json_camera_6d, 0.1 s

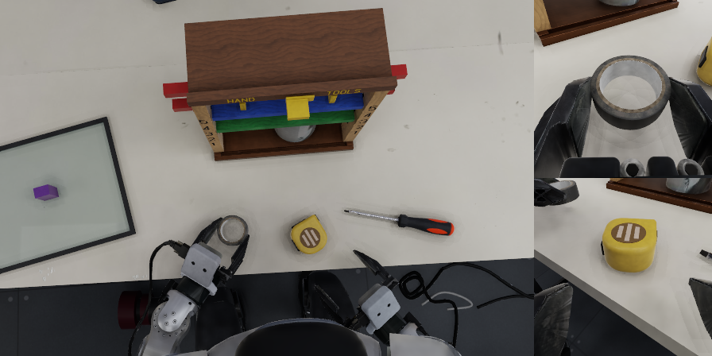R 121 158 778, -62 -66 42, 76 -64 11, 83. L -60 91 784, 49 -76 43, 87 48 -16, 51. Camera 831, 0 -17 -99
{"right": {"position": [0.121, 0.158, 0.778], "rotation": [-0.196, -0.388, -0.901, 0.756, -0.644, 0.113], "gripper": 0.083}, "left": {"position": [-0.060, 0.091, 0.784], "rotation": [0.087, -0.448, -0.890, 0.865, 0.477, -0.155], "gripper": 0.051}}

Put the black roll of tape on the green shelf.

{"right": {"position": [0.121, 0.159, 0.778], "rotation": [-0.197, -0.389, -0.900, 0.756, -0.645, 0.114], "gripper": 0.084}, "left": {"position": [-0.086, 0.058, 0.749], "rotation": [-0.113, -0.462, -0.880, 0.866, 0.389, -0.315], "gripper": 0.010}}
